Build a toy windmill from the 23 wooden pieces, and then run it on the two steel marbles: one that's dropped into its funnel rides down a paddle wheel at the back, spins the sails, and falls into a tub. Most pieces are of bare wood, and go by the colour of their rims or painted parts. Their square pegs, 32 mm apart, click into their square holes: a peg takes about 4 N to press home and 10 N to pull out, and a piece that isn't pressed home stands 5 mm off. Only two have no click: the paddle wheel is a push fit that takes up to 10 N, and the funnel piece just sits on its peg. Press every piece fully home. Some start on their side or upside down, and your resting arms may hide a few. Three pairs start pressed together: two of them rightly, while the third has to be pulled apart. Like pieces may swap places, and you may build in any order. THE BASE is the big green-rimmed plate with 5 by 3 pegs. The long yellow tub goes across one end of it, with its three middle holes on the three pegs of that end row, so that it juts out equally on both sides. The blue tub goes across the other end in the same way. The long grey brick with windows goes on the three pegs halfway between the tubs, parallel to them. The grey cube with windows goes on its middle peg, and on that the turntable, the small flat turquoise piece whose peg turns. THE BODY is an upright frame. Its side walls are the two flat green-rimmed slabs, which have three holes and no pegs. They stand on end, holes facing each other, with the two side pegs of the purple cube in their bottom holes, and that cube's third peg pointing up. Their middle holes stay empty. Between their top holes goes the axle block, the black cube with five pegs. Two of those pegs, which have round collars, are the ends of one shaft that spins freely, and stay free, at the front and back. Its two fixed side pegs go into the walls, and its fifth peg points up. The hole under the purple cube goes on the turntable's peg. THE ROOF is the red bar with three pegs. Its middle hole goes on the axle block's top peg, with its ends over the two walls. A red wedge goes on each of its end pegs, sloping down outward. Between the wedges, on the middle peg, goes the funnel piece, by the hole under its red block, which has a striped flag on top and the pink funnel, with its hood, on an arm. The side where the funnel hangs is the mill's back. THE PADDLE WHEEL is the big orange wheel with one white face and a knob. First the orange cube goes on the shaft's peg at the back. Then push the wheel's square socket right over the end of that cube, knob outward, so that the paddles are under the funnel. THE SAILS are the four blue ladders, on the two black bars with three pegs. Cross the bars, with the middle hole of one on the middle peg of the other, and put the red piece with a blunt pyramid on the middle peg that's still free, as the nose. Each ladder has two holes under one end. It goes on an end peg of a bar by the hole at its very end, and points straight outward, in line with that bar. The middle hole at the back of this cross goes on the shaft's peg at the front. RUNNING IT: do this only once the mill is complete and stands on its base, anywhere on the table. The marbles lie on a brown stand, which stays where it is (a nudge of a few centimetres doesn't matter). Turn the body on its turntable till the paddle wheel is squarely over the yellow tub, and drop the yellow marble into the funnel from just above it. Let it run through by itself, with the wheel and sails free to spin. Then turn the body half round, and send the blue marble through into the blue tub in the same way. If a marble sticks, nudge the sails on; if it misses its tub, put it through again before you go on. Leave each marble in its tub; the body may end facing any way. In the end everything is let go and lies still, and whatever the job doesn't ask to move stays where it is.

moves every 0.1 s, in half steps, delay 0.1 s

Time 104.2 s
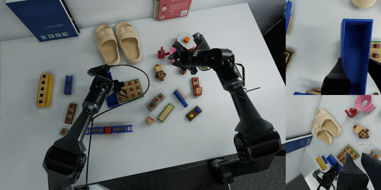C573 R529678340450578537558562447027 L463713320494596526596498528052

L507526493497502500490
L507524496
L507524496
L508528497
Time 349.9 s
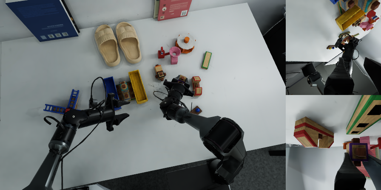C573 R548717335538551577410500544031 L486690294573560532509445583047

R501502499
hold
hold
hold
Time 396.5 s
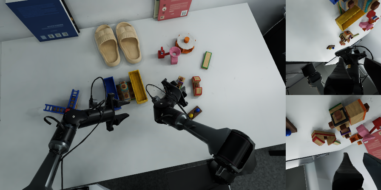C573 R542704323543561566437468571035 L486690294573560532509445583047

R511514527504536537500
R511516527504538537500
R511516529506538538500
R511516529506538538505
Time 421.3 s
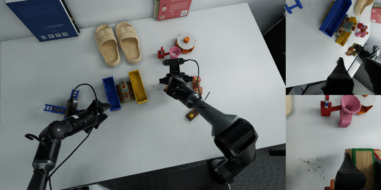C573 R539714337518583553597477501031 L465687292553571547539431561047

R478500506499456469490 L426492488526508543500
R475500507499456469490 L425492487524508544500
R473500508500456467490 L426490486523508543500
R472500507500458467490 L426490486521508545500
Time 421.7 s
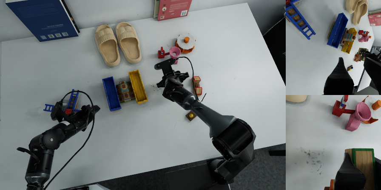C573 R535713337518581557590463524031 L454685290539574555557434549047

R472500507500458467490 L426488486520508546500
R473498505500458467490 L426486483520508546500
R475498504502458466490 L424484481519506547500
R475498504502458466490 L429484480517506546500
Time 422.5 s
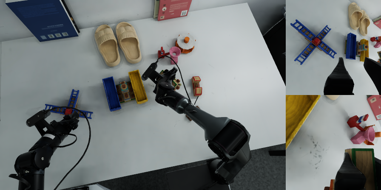C573 R526711337514576564558442556031 L435681285513574566582455535047

R470498502503458465490 L496500502
R472498501503462467490
R476498502503466470490
R480500504502472474490
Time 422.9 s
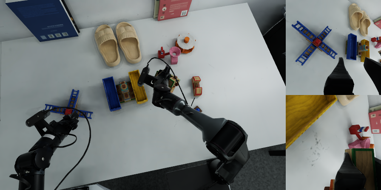C573 R522709337512573567535433566031 L434681285512574567583456534047

R487502505502482483490
R490504505502484483490
R489504503502482483490
R485502502502478480490
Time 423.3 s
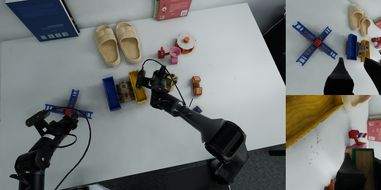C573 R519708337511571569521430569031 L434681285511574567583456534047

R485502502502480480490
R489504503502486486490
R495506506503492491490
R499506504501496496490
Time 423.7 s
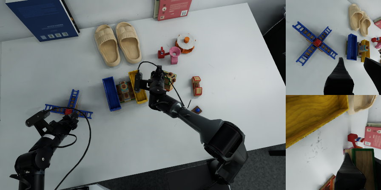C573 R517708336509570571510429570031 L434681285511574567583456534047

R500508506
R499508504
R497508503
R500506503
R500504503
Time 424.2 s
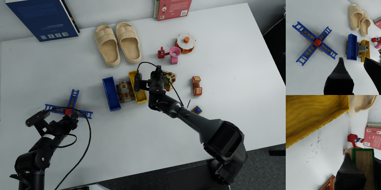C573 R517708336510570571508429569031 L434681285511574567583456534047

hold
hold
R490498499501488487490
R479494496504476479490
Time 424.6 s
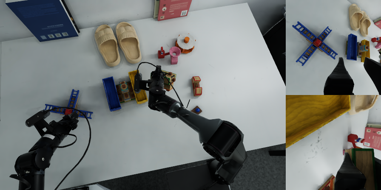C573 R517709337510570571507428569031 L434681285511574567583456534047

R469490495505466472490
R464486494505462469490
R462484494506462467490
R464484494506462467490
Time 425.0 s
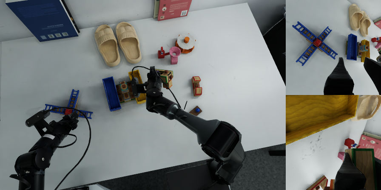C573 R513708336507567574483428567031 L434681285511574567583456534047

R463486493506462467490
R463486493507464466490
R463486493509464467490
R464486491509464467490
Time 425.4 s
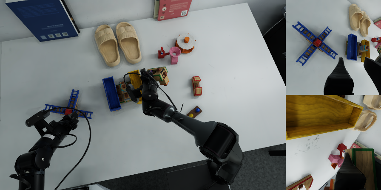C573 R507706335502564577456432559031 L434681285511574567583456534047

R466484490509464467490
R463484490509464467490
R463484490510464466490
R461484489510464466490
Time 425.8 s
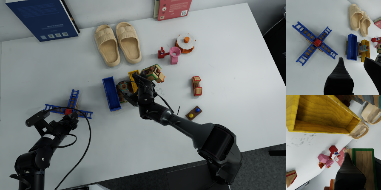C573 R502704333498561579433440544031 L434681285511574567583456534047

R461484489510464466490
R463484487510466466490
R463484487513466466490
R461484486513466466490
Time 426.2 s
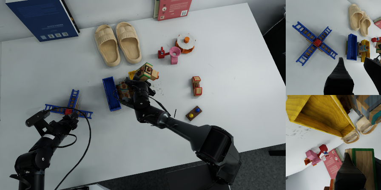C573 R496702332492558581416453526031 L434681285511574567583456534047

R463484484513466466490
R463484484513466466490
R464484483513468466490
R463484484514468464490
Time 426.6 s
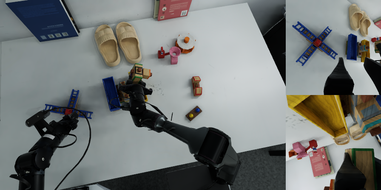C573 R490700329487555583405469505031 L434681285511574567583456534047

R464484483513468466490
R467486483513472468490
R477488487512478476490
R480494489509484481490
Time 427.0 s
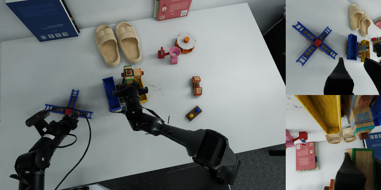C573 R484699327482552583402486487031 L434681285511574567583456534047

R484498491508488486490
R487502491505490488490
R487502491505492488490
R490502493505494491490
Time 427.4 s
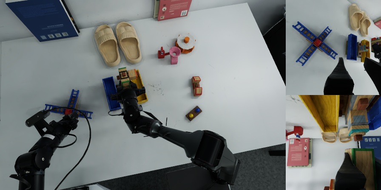C573 R481699325479551584402495478031 L434681285511574567583456534047

R493504496503496494490
R499506499
hold
hold
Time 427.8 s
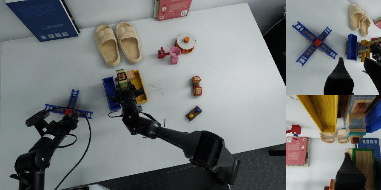C573 R480700324478550583403499475031 L434681285511574567583456534047

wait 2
R501504499
R501508499
R501510499
R501512499
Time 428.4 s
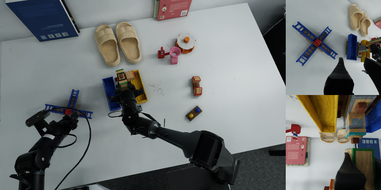C573 R479700324478550584403500475031 L434681285511574567583456534047

R503512497
R503510497
R503508497
R501506499
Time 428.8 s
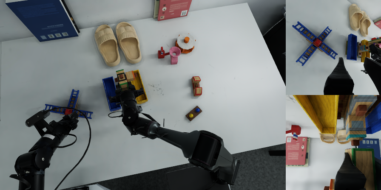C573 R480701324478550584403500475031 L434681285511574567583456534047

R501506499
R501506499
R501504499
R501504499
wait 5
R500504500
R500506500
R500508500
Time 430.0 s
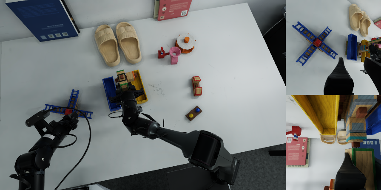C573 R480702324478550584403500475031 L434681285511574567583456534047

R500508500
R500508500
R500510500
R499514501499498501490
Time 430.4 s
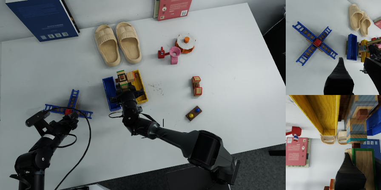C573 R480703324478550584403500475031 L434681285511574567583456534047

R500520503499496501490
R503536500494496497490
R504548496491498495490
R505544494491500495490
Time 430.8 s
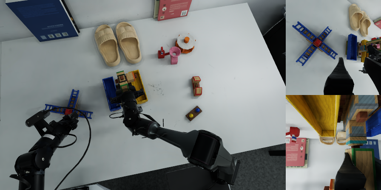C573 R479704324477549584404499473031 L434681285511574567583456534047

R507548493490500496490
R508554491488500495490
R508558488487500493490
R511562488487502491490
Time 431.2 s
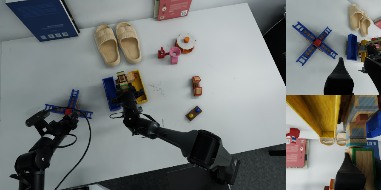C573 R480705324477550584404499473031 L434681285511574567583456534047

R512564487487502491490
R514566488486502492490
R512572487486502492490
R514574485484502491490
R515572487484502491490
R515572487484502491490
R514572485484502491490
R515572487486502492490
R514572485486502492490
R514572485484502491490
R512566487486502492490
R511564488486502492490
R512566487486502492490
R512566487486502492490
R512566487486502492490
R512566487486502492490
R512566487486502492490
R512566487486502492490
R512566487486502492490
R512566487486502492490
R500500500500500500490
hold
R503512497
R503512497
R501504499
R500498500500500500490
R500498500499500501518
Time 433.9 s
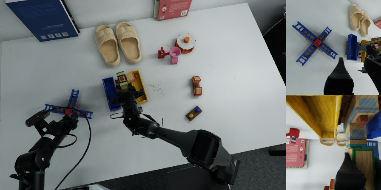C573 R479705324476550583404500473031 L434681285511574567583456534047

R500500500499500501517
R500498500499500501511
R500490503
R500484503
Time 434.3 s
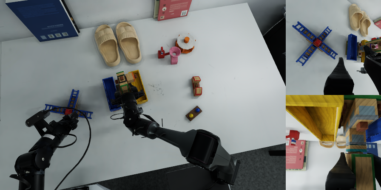C573 R480708324476551583404501472047 L434681285511574567583456534047

R500484503
R508450474
R515416446
R515426454
R509454473
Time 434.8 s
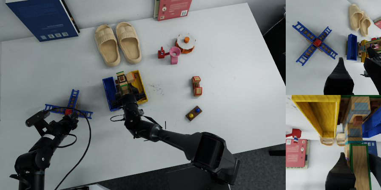C573 R480701319476551582404499473047 L434681285511574567583456534047

R507482493
R510494501
R507492501
R503492500
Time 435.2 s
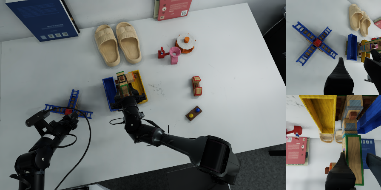C573 R481698317476551583404499472047 L434681285511574567583456534047

R500494500
hold
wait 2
R507466469502494507500
R516432439500488514500
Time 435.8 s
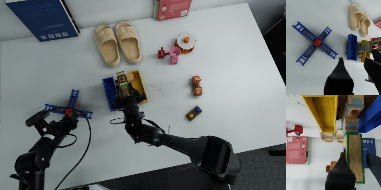C573 R481697317476551583404499473047 L434681285511574567583456534047

R531420425494490524500
R540424425487494534500
R547450440479500538500
R549470453472504539500
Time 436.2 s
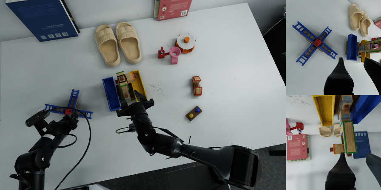C573 R488683306467549581406487469047 L434681285511574567583456534047

R546488466469510539500
R540500477466514539500
R535510486466516539500
R532514492467518538500
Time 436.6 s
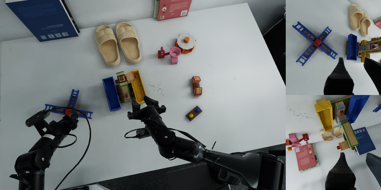C573 R497680300462554575409464480047 L434681285511574567583456534047

R528516496466520537500
R524518501466522537500
R521518504467522538500
R520518505467524538500
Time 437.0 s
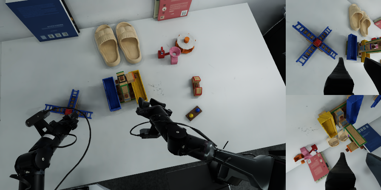C573 R503683299461559570416446498047 L434681285511574567583456534047

R519518506469524536500
R517516508469526536500
R517516511470528538505
R516514512472528539505
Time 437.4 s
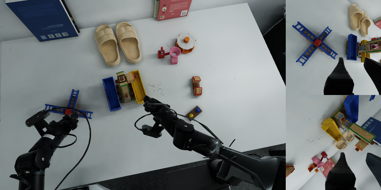C573 R507686300460564566428434520048 L434681285511574567583456534047

R516514515472528539500
R516512515473528538500
R515512516474528536500
R510508515480526533500
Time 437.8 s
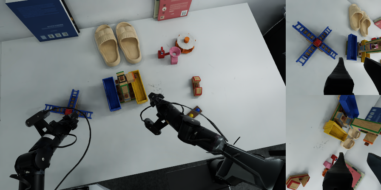C573 R511689302459566563443428539051 L434681285511574567583456534047

R509506514484522529500
R506502514487520526500
R506502514488518524500
R505502513487518523500
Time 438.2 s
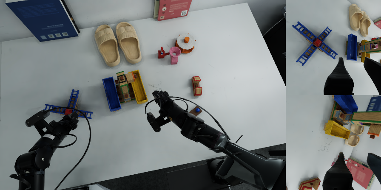C573 R514691304459567562460426553051 L434681285511574567583456534047

R505502513487518523500
R502500510491512519500
R497498509496508513500
R495496506499504510500
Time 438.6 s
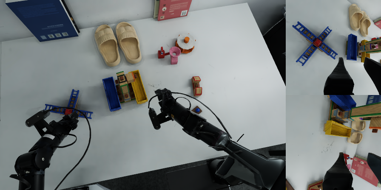C573 R516692305459568561470427561051 L434681285511574567583456534047

R493494504500502508500
R493494504502500507500
R495494506502500507500
R496496504
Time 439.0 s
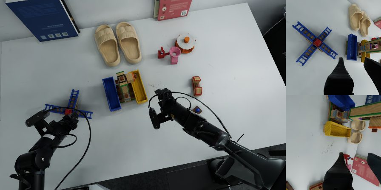C573 R515692305458567562472426562051 L434681285511574567583456534047

R497498503
hold
hold
hold
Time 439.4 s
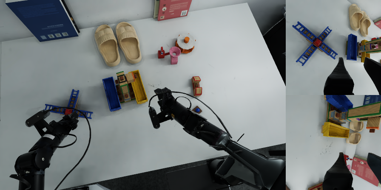C573 R515691306457566562474425561051 L434681285511574567583456534047

R510506507492512509500
R519510515485522519500
R525514520481530526500
R528516523480532530500
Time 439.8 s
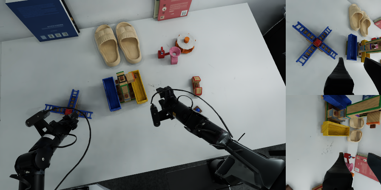C573 R517692307458566562483427566051 L434681285511574567583456534047

R529516522480534530500
R531516523480534530500
R531518523483536530500
R532518524483536530500
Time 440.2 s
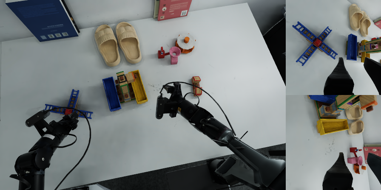C573 R522694311459565564510434574051 L434681285511574567583456534047

R535518524483536530500
R538520524485534527500
R540522524484536529500
R540524524484536529500
